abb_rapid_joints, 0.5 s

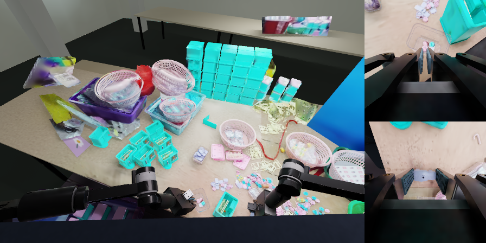R joints -45 25 -110 55 60 -14, 281 -329 26, -1 0 -100, 93 -37 -1, 45. L joints 45 75 -87 145 -49 152, 345 -58 67, 25 -44 -86, -82 -56 4, 7. Torso joints 361. Base. Camera 108 -3 854, 69 -2 -72, -2 -100 0
T_ROB_R: MoveAbsJ [-45.4,24.6,-110.5,54.7,60.2,-13.6], vmax, fine, tool0;
T_ROB_R: g_MoveTo 44.9;
T_ROB_L: MoveAbsJ [44.8,75.1,-87.0,144.9,-49.0,152.5], vmax, fine, tool0;
T_ROB_L: g_MoveTo 6.8;
Set_torso [360.6];
Set_base [0.0,0.0,0.0];

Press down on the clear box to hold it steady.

T_ROB_R: g_MoveTo 39.2;
T_ROB_L: MoveAbsJ [45.0,75.5,-86.6,145.1,-48.5,152.5], vmax, fine, tool0;
T_ROB_L: g_MoveTo 8.2;
